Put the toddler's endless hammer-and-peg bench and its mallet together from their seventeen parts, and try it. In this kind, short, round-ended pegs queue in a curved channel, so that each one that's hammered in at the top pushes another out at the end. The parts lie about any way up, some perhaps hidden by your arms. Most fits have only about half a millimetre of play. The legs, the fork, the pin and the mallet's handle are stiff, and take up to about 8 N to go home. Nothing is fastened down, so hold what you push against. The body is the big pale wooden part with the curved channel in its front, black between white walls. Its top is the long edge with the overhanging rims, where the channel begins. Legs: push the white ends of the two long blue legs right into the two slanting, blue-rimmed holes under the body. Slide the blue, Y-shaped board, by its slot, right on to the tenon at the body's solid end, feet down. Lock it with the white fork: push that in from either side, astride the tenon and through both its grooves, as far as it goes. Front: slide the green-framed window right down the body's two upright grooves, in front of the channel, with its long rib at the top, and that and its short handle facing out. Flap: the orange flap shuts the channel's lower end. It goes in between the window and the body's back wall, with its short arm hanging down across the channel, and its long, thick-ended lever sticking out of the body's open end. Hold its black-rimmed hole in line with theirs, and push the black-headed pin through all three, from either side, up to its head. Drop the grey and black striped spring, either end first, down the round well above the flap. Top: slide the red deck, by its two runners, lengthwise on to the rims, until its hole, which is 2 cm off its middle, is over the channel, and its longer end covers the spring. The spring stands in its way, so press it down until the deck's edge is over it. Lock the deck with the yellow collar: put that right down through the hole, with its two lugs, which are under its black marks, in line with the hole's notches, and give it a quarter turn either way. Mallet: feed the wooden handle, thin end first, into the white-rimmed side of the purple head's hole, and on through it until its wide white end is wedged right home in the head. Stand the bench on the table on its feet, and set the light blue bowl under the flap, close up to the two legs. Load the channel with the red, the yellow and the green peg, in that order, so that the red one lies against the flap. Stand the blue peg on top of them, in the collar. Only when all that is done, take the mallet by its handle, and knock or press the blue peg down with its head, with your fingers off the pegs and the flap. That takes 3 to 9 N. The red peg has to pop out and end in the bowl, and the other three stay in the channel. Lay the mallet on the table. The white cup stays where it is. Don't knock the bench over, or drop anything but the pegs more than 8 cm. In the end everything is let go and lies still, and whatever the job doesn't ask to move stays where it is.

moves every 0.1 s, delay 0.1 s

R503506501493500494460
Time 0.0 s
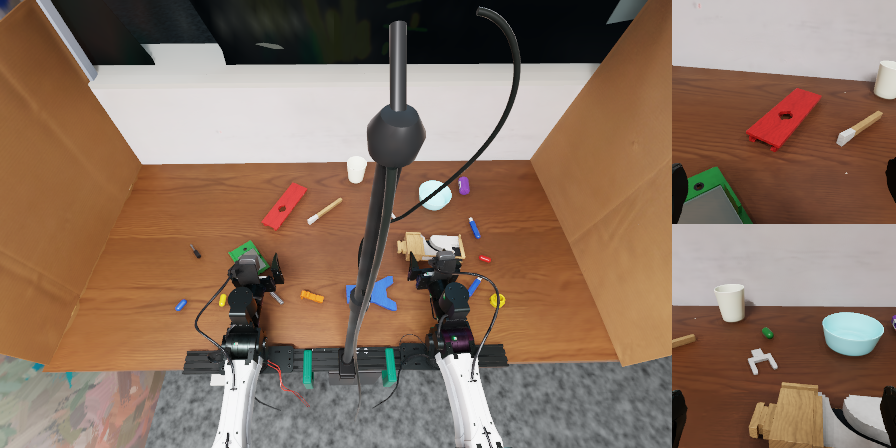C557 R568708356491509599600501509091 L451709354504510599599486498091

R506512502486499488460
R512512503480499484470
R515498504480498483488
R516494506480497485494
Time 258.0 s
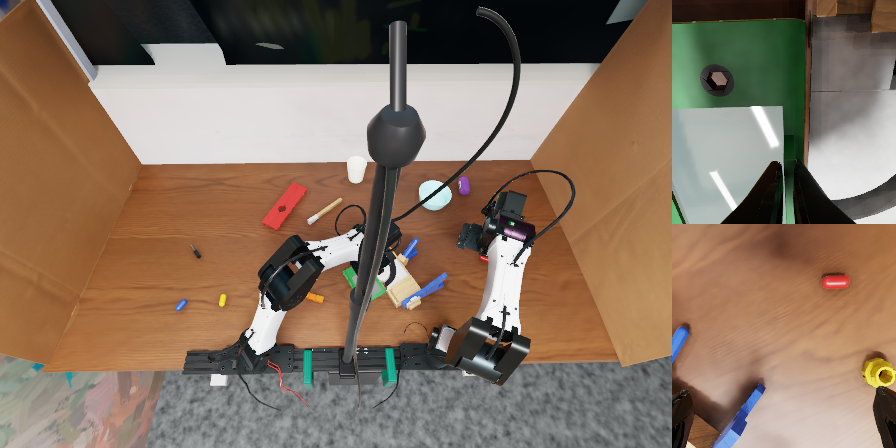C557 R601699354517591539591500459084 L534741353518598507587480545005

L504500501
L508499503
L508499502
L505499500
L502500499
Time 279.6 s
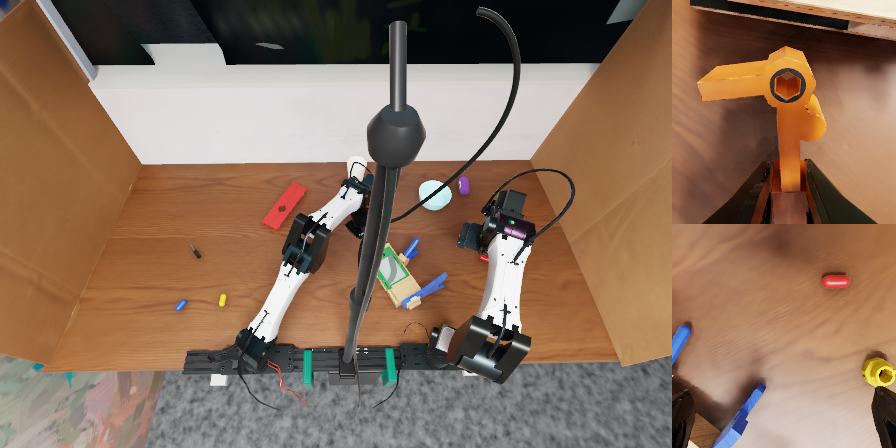C557 R601699354517591538591500459083 L532747389528595490421517441014

hold
hold
R489504499499511508460
R478507498499522516460
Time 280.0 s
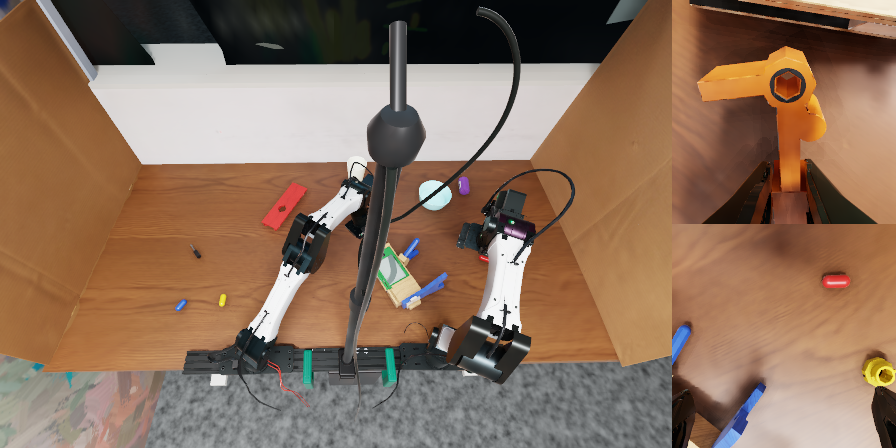C557 R601699353516592537591501458062 L531747389528595490421517441014

R468511496496530521470
R461514496493533523489
R457521494490535522495
R457525492488536520500
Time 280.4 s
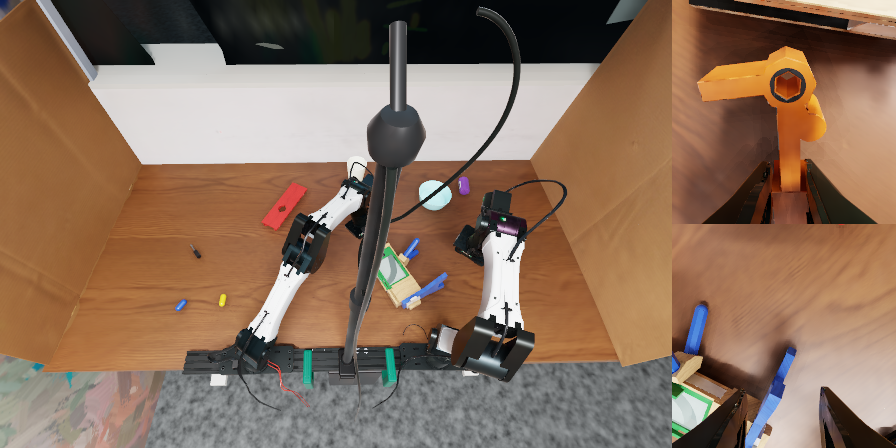C557 R590704349507597524574511434032 L531747389528595490421517441014

R457535486485535517500
R458543481483534515500
R463546478483528510500
R467546477484523507500
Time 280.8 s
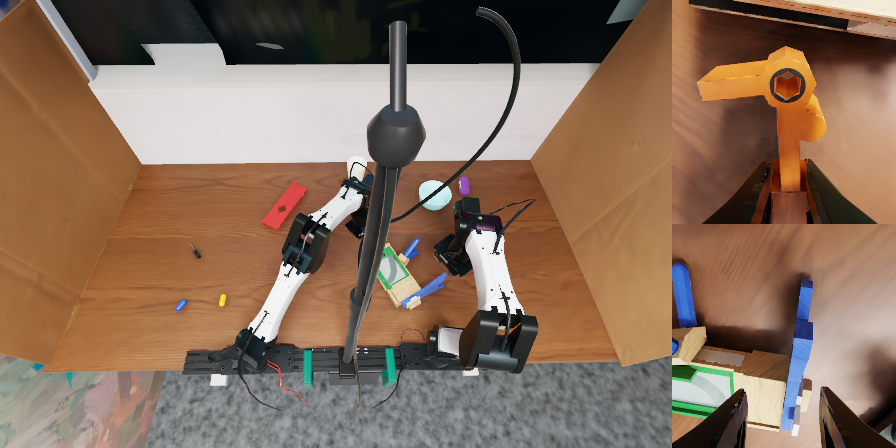C557 R577717341498600505551505414032 L531747389528595490421517441014

R478543486490512504500
R485540492494503502500
R491525497497500501500
R493512499
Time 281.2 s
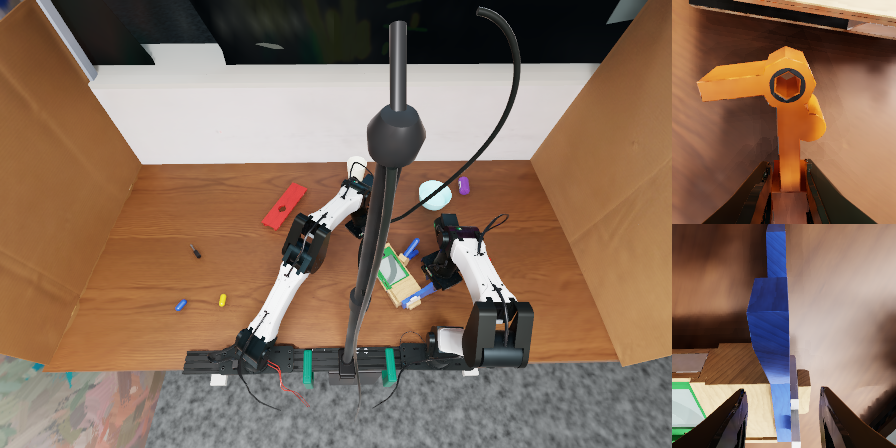C557 R573729337497600496544498410032 L531747389528595490421517441014

R495504502
R495503503
R495503503
R495503503
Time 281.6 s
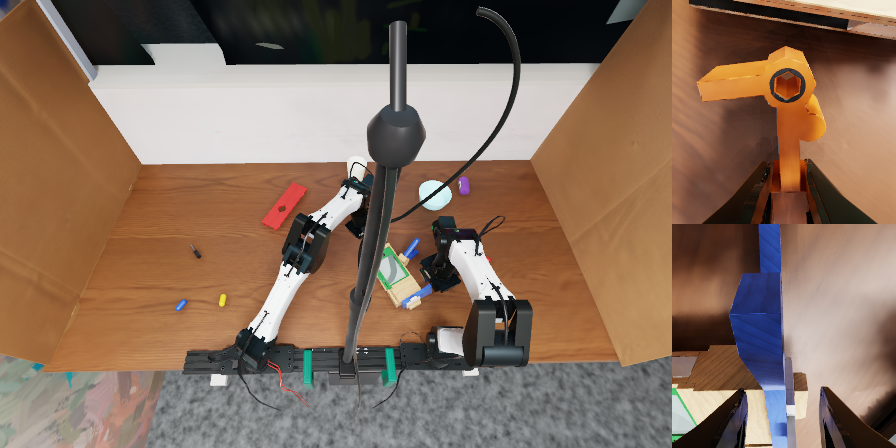C557 R573730337497600496544498410032 L531747389528595490421517441014

R497502502
R498501501
hold
hold
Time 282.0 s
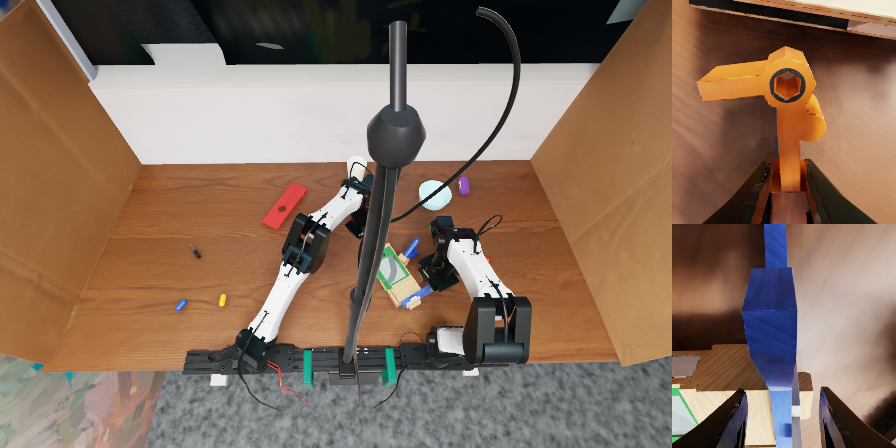C557 R572730337496600496544498410032 L531747389528595490421517441014

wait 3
R500507500
R500514500
R499518497
R499518496
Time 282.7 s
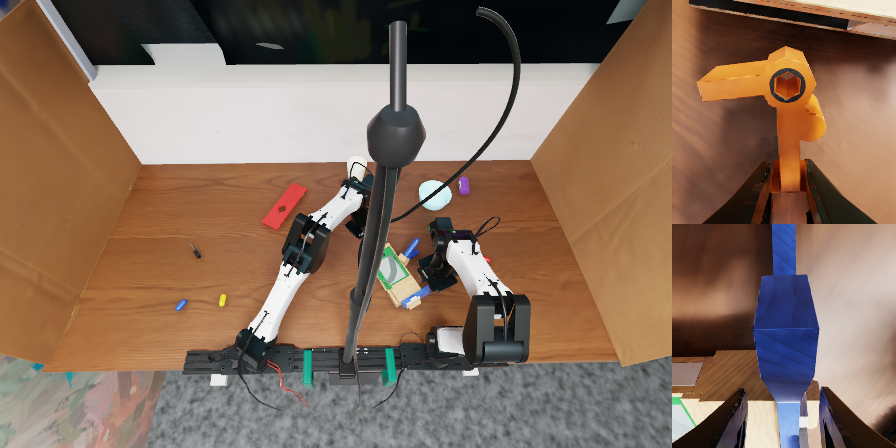C557 R572734338496600497544499410032 L531747389528595490421517441014

R499511497
R500505497
hold
hold
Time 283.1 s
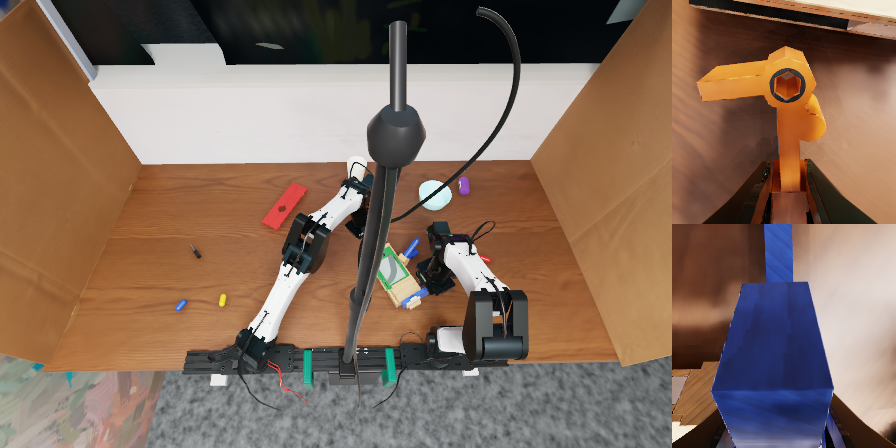C557 R571737337496600496544498410032 L531747389528595490421517441014

R500500499500500500477
R500500499500500500477
R500500500500500500490
hold
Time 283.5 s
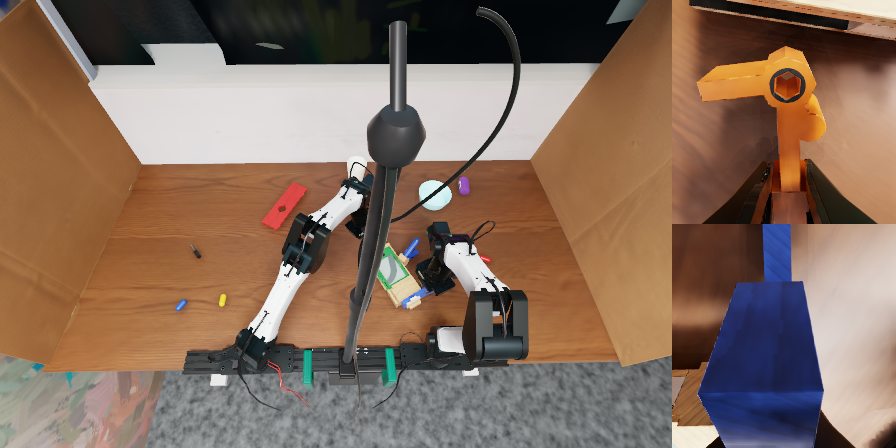C557 R571737337496600496544498410012 L531747389528595490421517441014

hold
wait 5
L503500495
L506500491499501500490
L506500489
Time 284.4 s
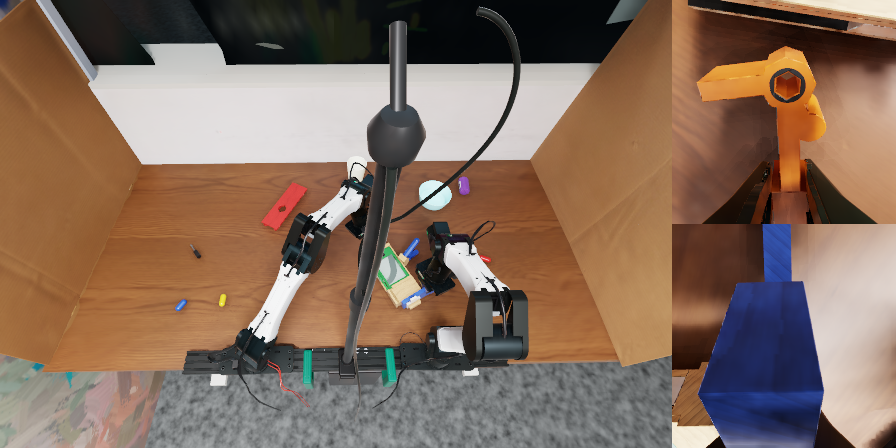C557 R571737337496600496544498410012 L532747388528595490421517441014

L506499490
L504499493
L503499496
L503502496
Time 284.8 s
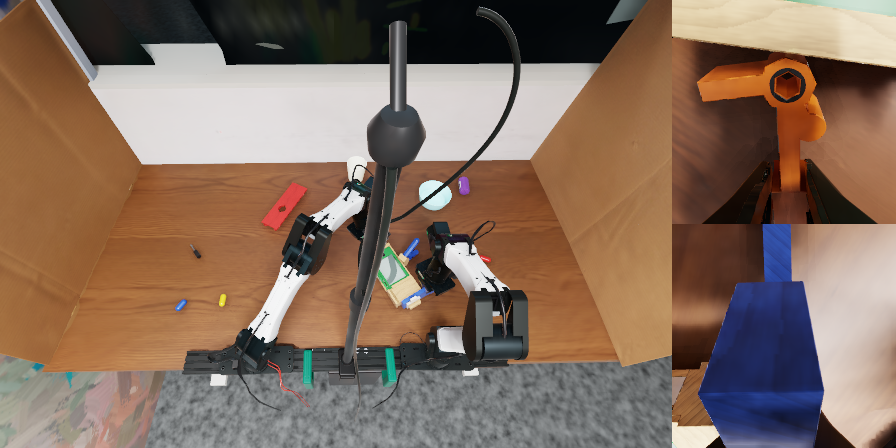C557 R571737337496600496544498410012 L533747386528595490420517442014

L503504496
L504505496
L503506496
L503505497
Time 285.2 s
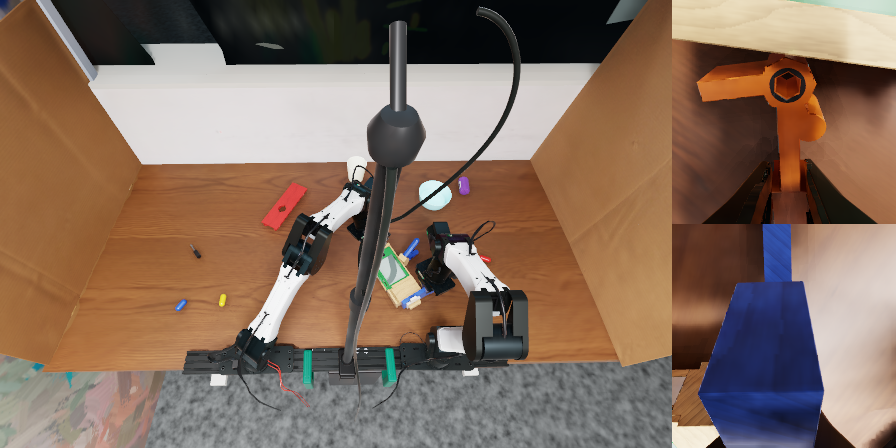C557 R571737337496600496544498410012 L533747386528595490420518442014

L503505497
L502504496
L502504497
L502504496
L502504496
L502504497
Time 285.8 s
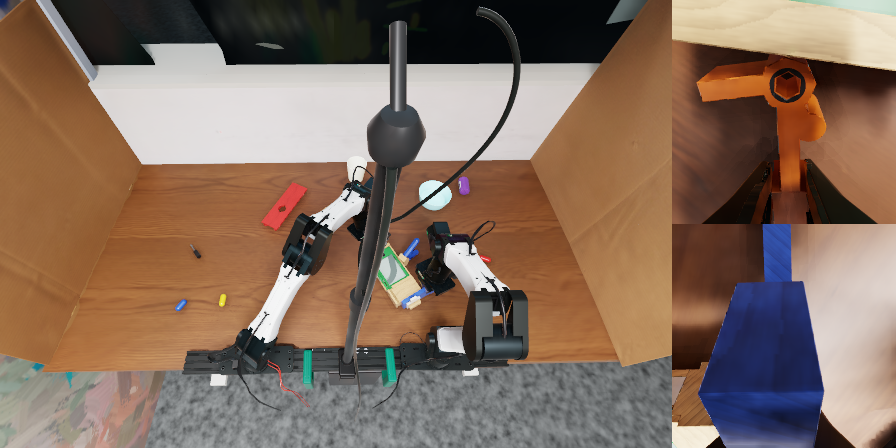C557 R571737337496600496544498410012 L533748386528595490421518442014

L502503497
L502503497
L502503497
L502503497
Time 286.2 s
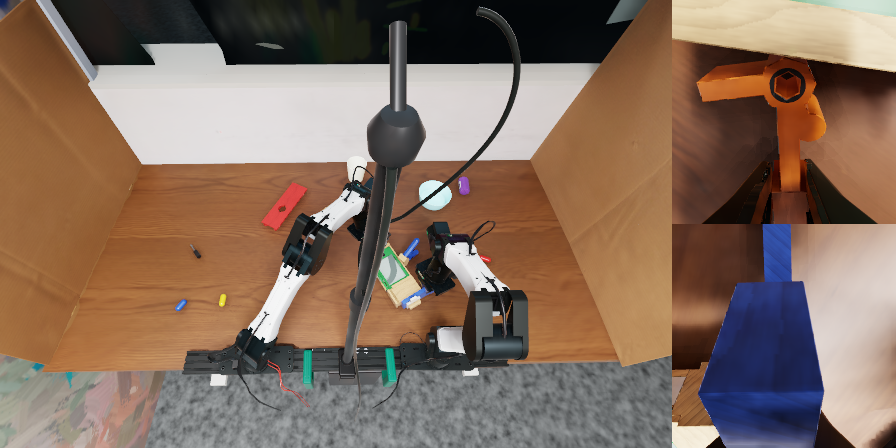C557 R571737337496600496544498410012 L533748386528595490421517441014

L502503497
L502503497
L502503497
L502503498
L502503498
L502503498
L502503498
L502502498
L502502498
L502502498
L502502499
L502502499
L502502498502500502490
L501501498505499504490
L499498497509498507490
L495495498512496508490
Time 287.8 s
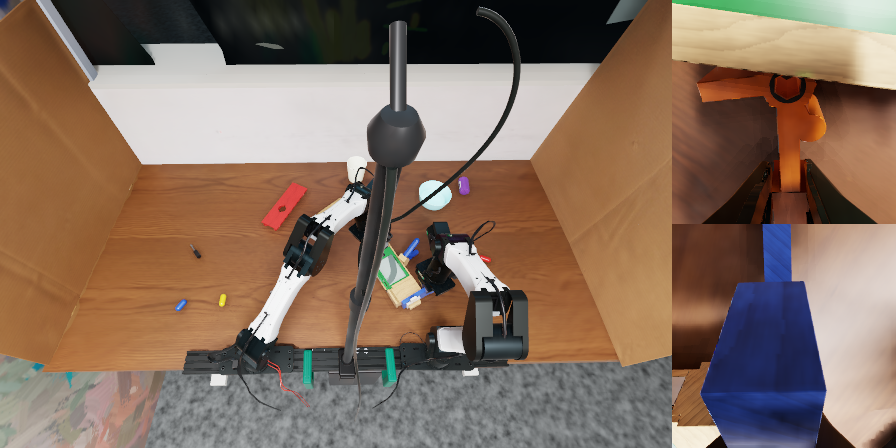C557 R571737337496600496544498410012 L534748386526596494420518442014

L495495497512495508490
L494495496510495508490
L491497496506495506490
L491498496503495504490
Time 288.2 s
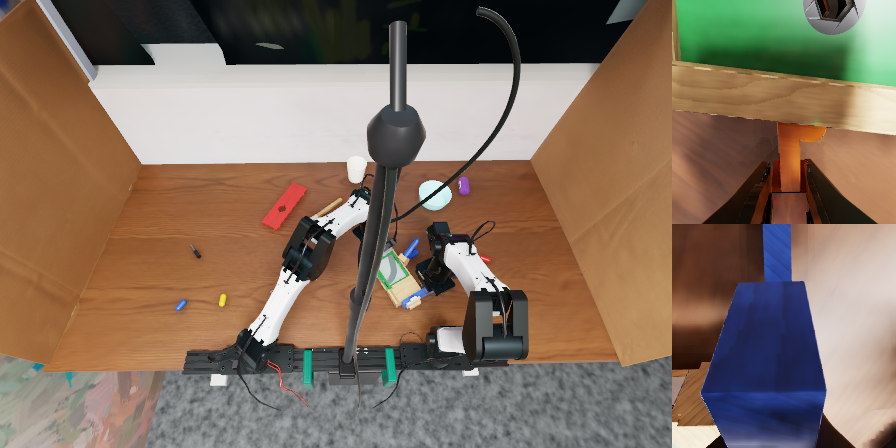C557 R571737337496600496544498410012 L536746384522598504420520444014

L490499499502496503490
L489499501501496503490
L488500503501497503490
L488499503502497503490
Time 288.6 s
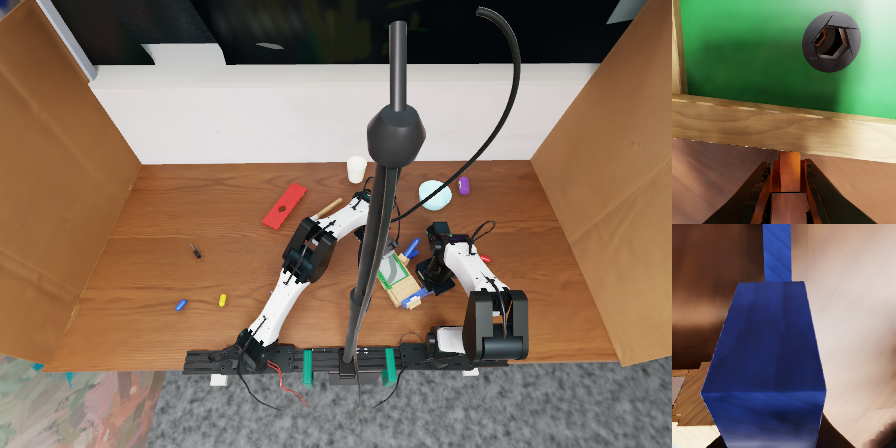C557 R571737337496600496544498410012 L537746383521598505420520443014

L488499503502497503490
L488499503501497503490
L488499504501497503490
L489499505502498503490
L491499505502498503490
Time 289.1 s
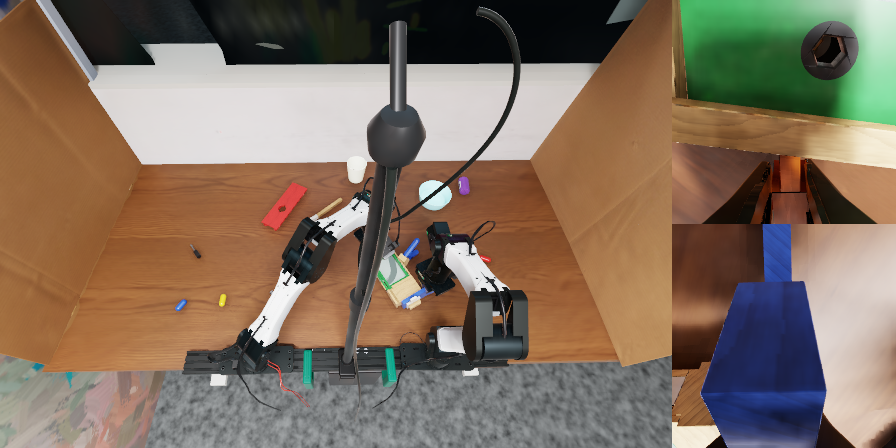C557 R571737337496600496544498410012 L536746382521598504421520442014

L492499506502498502490
L493498507
L494498506
L496498505
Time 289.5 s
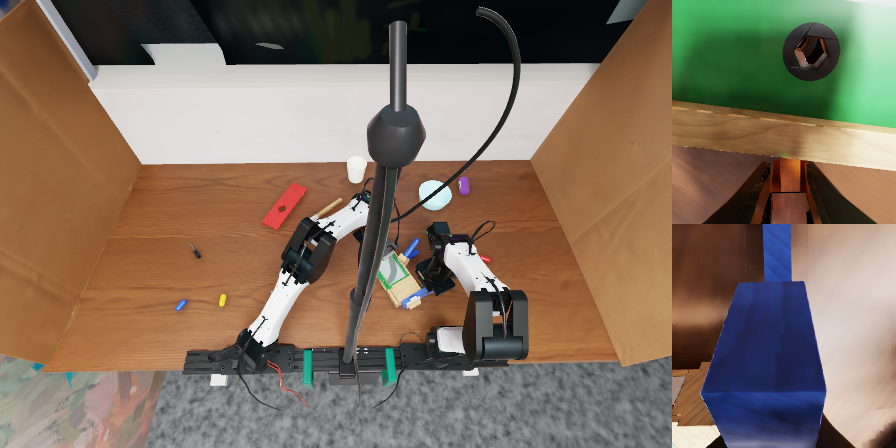C557 R571737337496600496544498410012 L535746382520598504421519442014

L497498505
L497498505
L498498504
L498498504
L498498503
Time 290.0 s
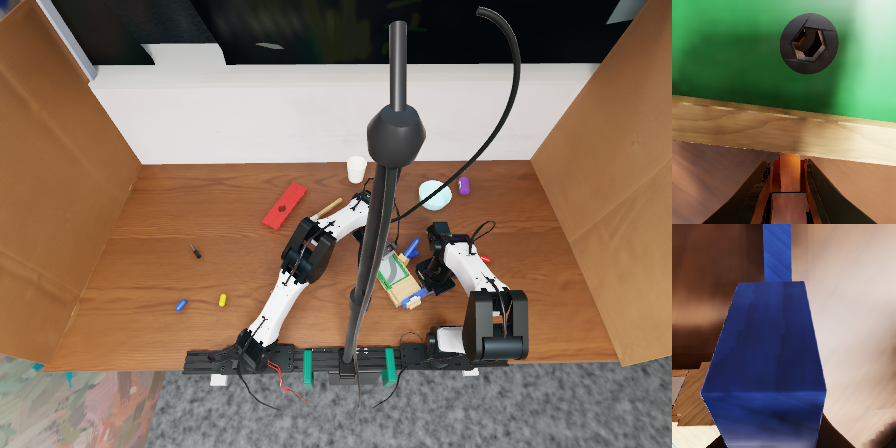C557 R571737337496600496544498410012 L535746382519598505421519442014

L499498503
L499498502
L500498501
L502499500
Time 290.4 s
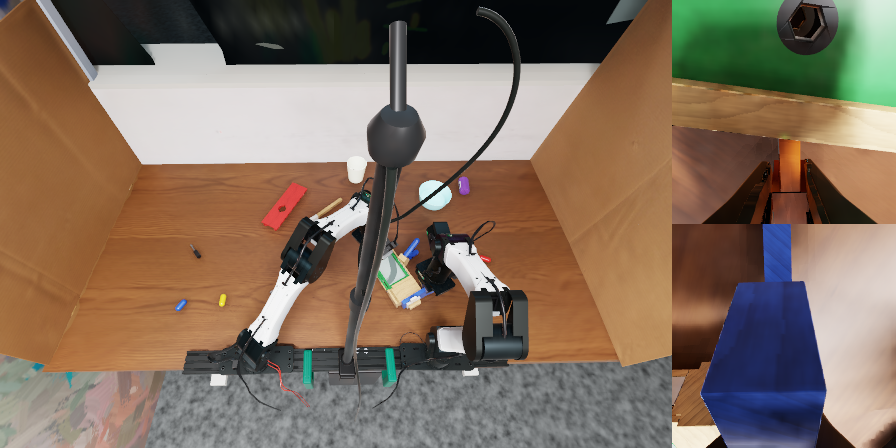C557 R571737337496600496544498410012 L534746383518598506421519441014

L503498499
L503499499
L503499499
L503499499
L502499499
L502499499
L504499494500501499509
L507499490
L508499486499502499500
